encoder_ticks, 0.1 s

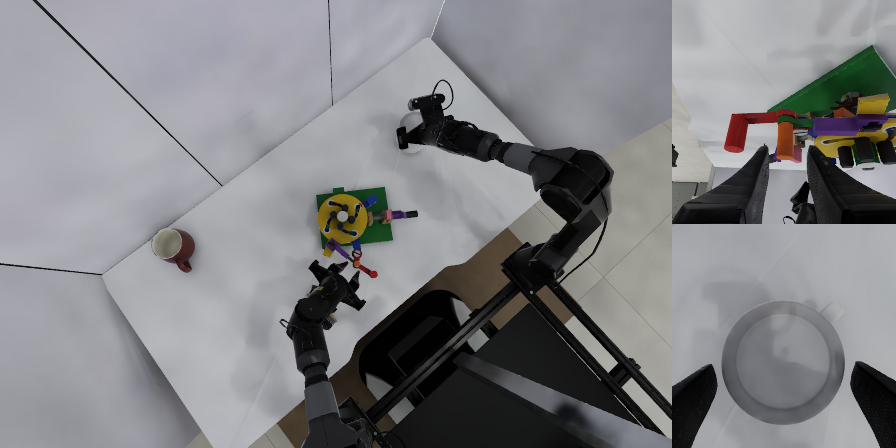R joints 9 110 -67 -33 30 57, 441 -310 98, 44 -21 -87, -41 -91 1, 99. L joints -22 92 -48 -55 40 -81, 269 76 139, 11 -63 -77, 98 19 -1, 28. Camera 240 140 1022, 15 -12 -98, -63 -78 0
2146,3304,1281,1675,2387,2692,99,1793,3097,1503,1418,2502,1125,28

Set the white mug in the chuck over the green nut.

2139,3327,1274,1647,2361,2731,99,1793,3097,1503,1418,2502,1125,28
